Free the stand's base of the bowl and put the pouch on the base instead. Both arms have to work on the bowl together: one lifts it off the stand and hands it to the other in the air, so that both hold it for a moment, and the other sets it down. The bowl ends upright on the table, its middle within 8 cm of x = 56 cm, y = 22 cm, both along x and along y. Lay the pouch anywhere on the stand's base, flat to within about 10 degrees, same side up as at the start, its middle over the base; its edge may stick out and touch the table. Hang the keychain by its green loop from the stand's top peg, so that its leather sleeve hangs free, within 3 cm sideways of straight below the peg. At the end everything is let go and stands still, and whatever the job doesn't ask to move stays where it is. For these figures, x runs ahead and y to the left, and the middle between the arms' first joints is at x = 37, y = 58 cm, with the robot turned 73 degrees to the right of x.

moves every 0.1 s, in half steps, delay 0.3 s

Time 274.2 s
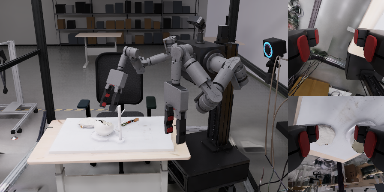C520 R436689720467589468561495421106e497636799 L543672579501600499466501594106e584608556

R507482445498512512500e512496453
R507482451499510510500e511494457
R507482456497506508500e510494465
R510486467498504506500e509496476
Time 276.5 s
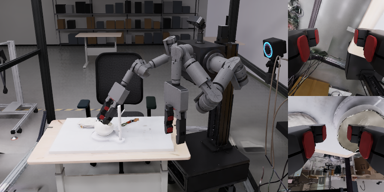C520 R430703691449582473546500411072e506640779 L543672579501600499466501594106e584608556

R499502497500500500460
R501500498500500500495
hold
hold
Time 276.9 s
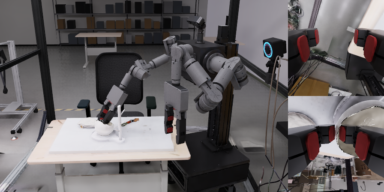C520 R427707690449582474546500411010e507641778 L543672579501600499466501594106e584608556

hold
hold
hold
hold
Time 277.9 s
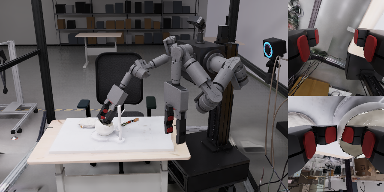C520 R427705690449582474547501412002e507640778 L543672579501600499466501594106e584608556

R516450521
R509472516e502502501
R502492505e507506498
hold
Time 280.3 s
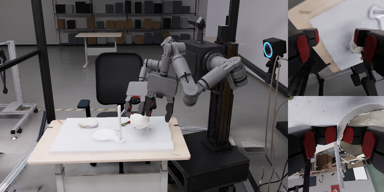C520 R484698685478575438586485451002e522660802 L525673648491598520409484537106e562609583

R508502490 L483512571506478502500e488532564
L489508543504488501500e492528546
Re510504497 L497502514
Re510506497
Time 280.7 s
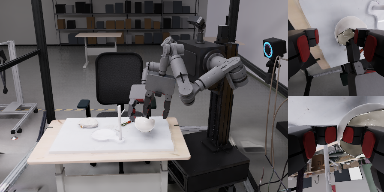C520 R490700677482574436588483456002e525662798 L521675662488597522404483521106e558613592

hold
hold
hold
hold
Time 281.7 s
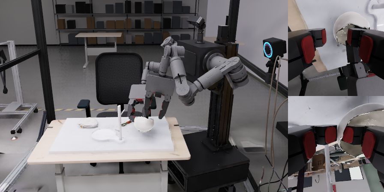C520 R489700678481574436588484455002e525662798 L520680666484598516404481520068e557617601

L499534502495500502494
L500532500497500501505e515540516
L499532502500500500511e519546519
L503534503
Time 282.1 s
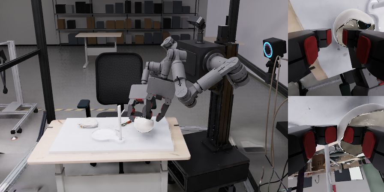C520 R490700678481574436588484455002e525662798 L520687667480598508405479524044e557623609

L502534501500500500508
L500532500500500500506
L500518500500500500460e514528514
L499504502500500500461e510522519
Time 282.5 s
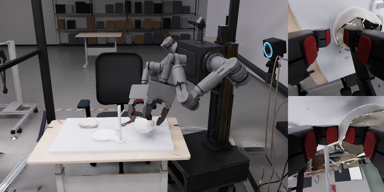C520 R490700677481574436588483455002e525662798 L520694667480598507405479523048e560630611

L503502499500498500492
hold
hold
hold
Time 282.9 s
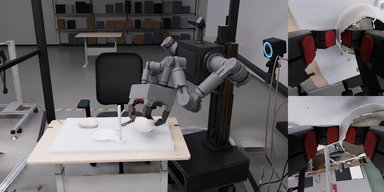C520 R490699677481574435587482454002e525662798 L521698667480598507405479523003e562634612

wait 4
R499500502500500500533
R499498502500500500533
R499494502500502500540
R501490503 Le505512515
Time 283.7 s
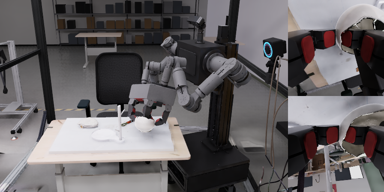C520 R490699677481574435588483455003e525662797 L521698667480598507405479523003e563634612

R497468508500502500507 Le507514515
R494448511498500499513
R494442511
R494438511e484480462
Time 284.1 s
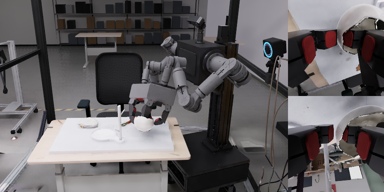C520 R490698678481574435588484455041e525661797 L520697667480598507405478524002e563635613

R493440513501502498514e484478456
R494442511500502500512
R461458520507514505518 L503506492503510499498
R430478530514526509530 L505510487506518500498
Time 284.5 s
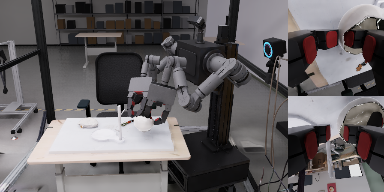C520 R489685680481574435588483456050e520657792 L520697667480598507405478524002e563635613

R411492534513530511523 L506512483508518501498
R403502535512530513527e491482478 L507512481508518501498
R399512534507522511514e494498504 L506512483508520501498
R397516533501516509511 L506512483508520501498
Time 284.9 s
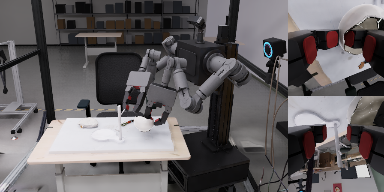C520 R479678685470576443583491445077e515651784 L521698666481597512407478531002e565637608

R396524535497510508505 L506512483508520501498e529526472
R396526535495508509512 L506512483508518501498e529526478
R398530536493506508500 L506512483508518501498
R399530532491502507506 L506510483508520501498
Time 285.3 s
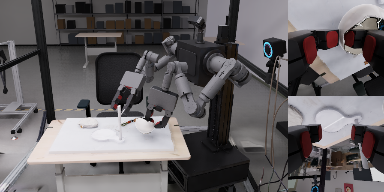C520 R458681691457576451575499434099e513650787 L522701661482596520413475542002e570641598

R399532534492502506500e497508575 L507510481508520501498
R399532534492502506500e497502567 L506512483508518501498
R397530533491502507509 L506512483508518501498
R398528530490502509500 L506512483506520500498
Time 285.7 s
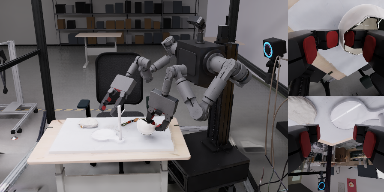C520 R436687698451570448573501432099e513654800 L524703658485595528420472552002e576644592

R399530532491502507500 L503508491504512501498
R399530532489502507500
R399528532489502507500
R399526532491502507500
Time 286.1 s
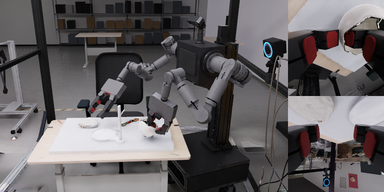C520 R415694705447565445573501431106e513654811 L525706654489593534427469561002e580645585

R441512517494502504500
R482500504
hold
hold
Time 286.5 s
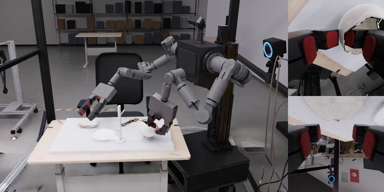C520 R395701712443559442572501431104e512653815 L525706654489593535427468561002e581645585

R500498500498502499507
hold
hold
hold
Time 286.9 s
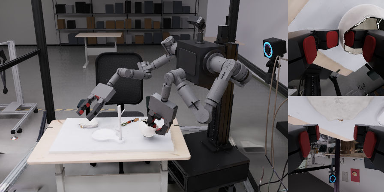C520 R394701713443558442572501430106e511652815 L525706654489593535428468561002e581645585

hold
R488518487 L500512500
R476538472501498498500 L502524501
R478544471 L503526499
R484540479 L501524498
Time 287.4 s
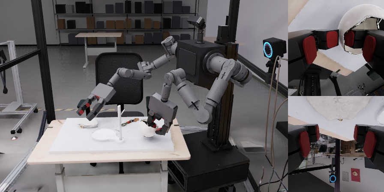C520 R393701712443558442571500430106e511652815 L525706654489593535428468561002e582646585

R491532484 L500518500
R494532492 L500512500
R508520507 L500510500
R520512520 L500510500
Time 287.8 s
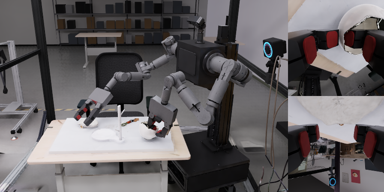C520 R389710708444559442572500430106e509651809 L525711655489593536428468561002e584648585

R528506529 L500506500
R531502532
R539504546 L500500500501500498536
R550504552 L500500500501500498536
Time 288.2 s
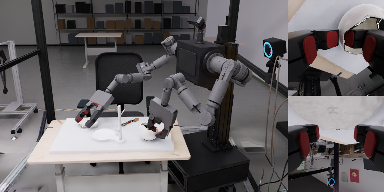C520 R392713708444558441573500431106e512653811 L525713654489593535428468561002e585649585

R554502551 L500498500500500500537
R554500551 L501498498500500500505
R555506555 L503492499500500500508
R555506555 L501488498500500500515
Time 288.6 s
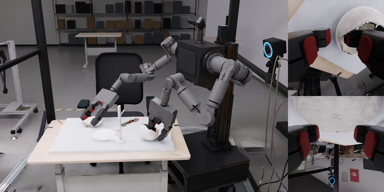C520 R401713717444558441573499431106e519657821 L525713655489593536428468561046e585649585

R555504554 L501468496
R555504555 L501450496500500500512e474470489
R553504553 L499442496500500500508e470464489
R551504552 L500442494
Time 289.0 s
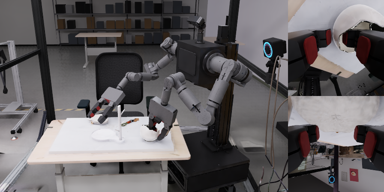C520 R413713727444558441573499431106e528659834 L525711654489593536428468561048e584647584

R538502537 L503446492500500500511
R529504527 L503444491
R505478504496506494500 L510446467500500500509
R485454484491510490500 L515446446500500500522
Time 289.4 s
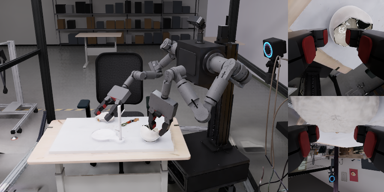C520 R423713738444558441572500431106e537658845 L525699653489593536428468561062e579641582

R495442496483514483500 L521454423498500499513
R514442515478516479500 L526460408500500500521
R524450523476516477500 L530462403500502500514
R525456526476516477500 L530462404500502500520
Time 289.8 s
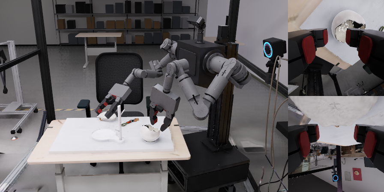C520 R424707738444558441569492428106e538657847 L527688645489593536427468561071e578635578

R523464531475514476500 L528460404500500500515e546456431
R522474533475514474500 L528462404500500500516e550452431
R525480532475512474500 L515478446
R521486537477512475500 L506494483
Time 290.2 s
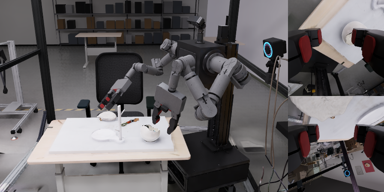C520 R428696743447556437556468424106e539654852 L533680625489593536428468561100e584630566

R520494539478512473500
R518496538475510474500
R518498538475510474500 Le507486487
R519500536476510472500e518488515 Le509486486
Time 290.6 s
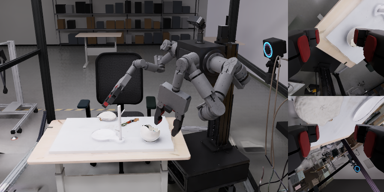C520 R432693751451555432541445427106e544650860 L536676614489593536428468561106e590624558

R516500538476510472500e516492510
R518502538476508472500
R519508536475508474500
R516514533475508474500
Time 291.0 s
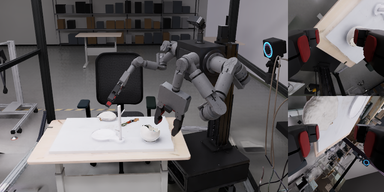C520 R435692759456551426523426436106e548646864 L536676615489593536428467561106e591623557

R515532529474506472500
R512546526476504472500
R511556510477500475500
R504570506478498477500
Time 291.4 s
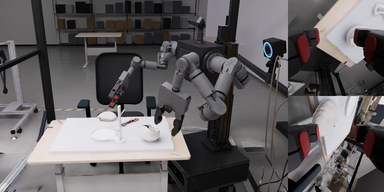C520 R438695768461545420503414450106e549645865 L536676615489593536428467561106e591623557

R503540499488498487500
R502504494 Le504492495
R501496498 Le504492495
hold
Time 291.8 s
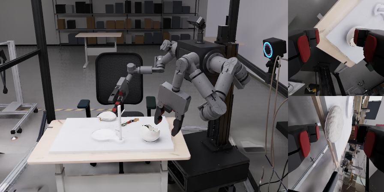C520 R440708771468539414487408464106e542650858 L536676615489593536428467561106e591623557

hold
hold
R497520490
R493540483499498502500
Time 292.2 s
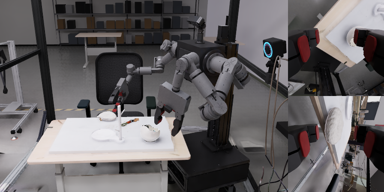C520 R440708770468538413486407465106e541651856 L536676615489593536428467561106e592622556

R491546478
R489544477
R489528473
R490512469
R490502469
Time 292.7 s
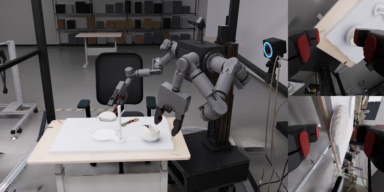C520 R438716768468537413487407465106e538653852 L536676615489593536428467561106e592622556

R489502471
R491500482500500500460
R498500493500500500460
R500500500500500500460
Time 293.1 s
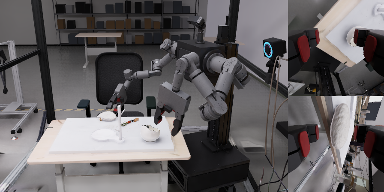C520 R436718761469537413488407465106e535655848 L536676615489593536428467561106e592622556

R500500500500500500460
R500500500500500500495
R500502500500500500491
hold
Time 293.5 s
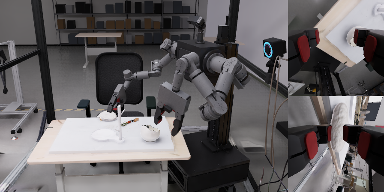C520 R435718759469537412488407465021e534655847 L536676615489593536428467561106e592622556

R500500500500500500505
R500498500500500500505
R500500500500500500505
R500500500500500500505
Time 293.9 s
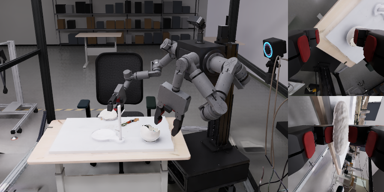C520 R435718759469537412488407465008e534655847 L536676615489593536428467561106e592622556

hold
R500500500500500500505
R500500500500500500505
hold
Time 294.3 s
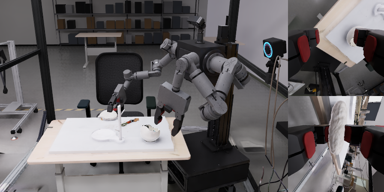C520 R435718759469537412488407465009e534655847 L536676615489593536428467561106e592622556

R500500500500500500505
R500500500500500500505
hold
R500500500500500500505
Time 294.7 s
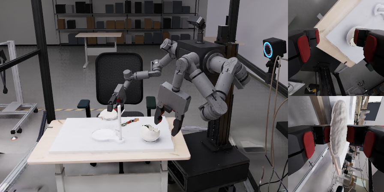C520 R435718759469537412488407465007e534655847 L536676615489593536428467561106e592622556

R500500500500500500505
hold
R500500500500500500505
R500500500500500500505
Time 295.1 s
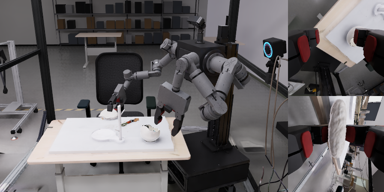C520 R435718759469537412488407465011e534655847 L536676615489593536428467561106e592622556

hold
R500500500500500500505
R500500500500500500505
hold
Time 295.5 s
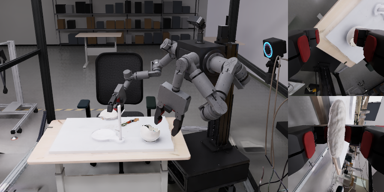C520 R435718759469537412488407465009e534655847 L536676615489593536428467561106e592622556

R500500500500500500505
R500500500500500500505
hold
R500500500500500500505
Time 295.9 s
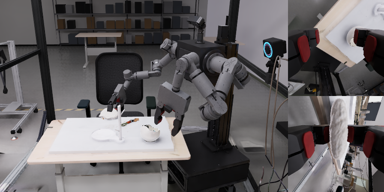C520 R435718759469537412488407465006e534655847 L536676615489593536428467561106e592622556

R500500500500500500505
hold
R500500500500500500505
R500500500500500500505
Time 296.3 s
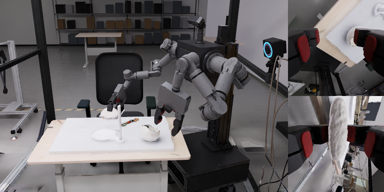C520 R435718759469537412488407465010e534655847 L536676615489593536428467561106e592622556

hold
R500500500500500500505
R500500500500500500505
R500500500500500500505
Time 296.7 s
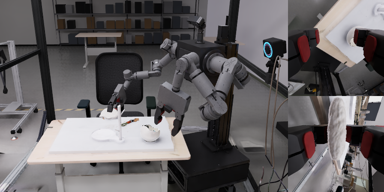C520 R435718759469537412488407465007e534655847 L536676615489593536428467561106e592622556

R500500500500500500505
R500500500500500500505
R500500500500500500505
R500500500500500500505
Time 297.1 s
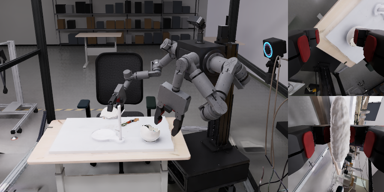C520 R435718759469537412488407465007e534655847 L536676615489593536428467561106e592622556

R500500500500500500505
R500498500500500500505
R500500500500500500505
R500500500500500500505
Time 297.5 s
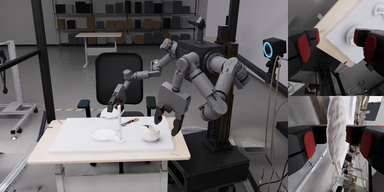C520 R435718759469537412488407465010e534655847 L536676615489593536428467561106e592622556

R500500500500500500505
R500500500500500500505
hold
R500500500500500500505
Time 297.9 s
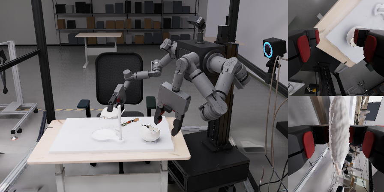C520 R435718759469537412488407465008e534655847 L536676615489593536428467561106e592622556

R500500500500500500505
R500500500500500500505
R500500500500500500505
R500500500500500500505
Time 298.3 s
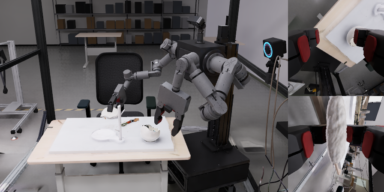C520 R435718759469537412488407465012e534655847 L536676615489593536428467561106e592622556

R500500500500500500505
R500500500500500500505
R500500500500500500505
R500500500500500500505
